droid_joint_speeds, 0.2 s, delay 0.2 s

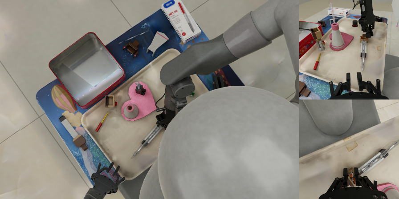R joints 47 29 -111 -87 -24 -8 42, 160 -40 38, -28 28 -92, 33 93 18, 14. L joints 25 32 17 -57 -12 -51 -50, 149 181 64, 38 -86 -34, -92 -40 0, 15. Camera 107 74 1241, 13 -9 -99, -59 -81 0

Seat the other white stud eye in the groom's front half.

[-0.02, -0.05, 0.00, 0.10, 0.00, -0.04, -0.03, 0.81, 0.00, 0.00, 0.00, 0.00, 0.00, 0.00, 0.00, 0.80]
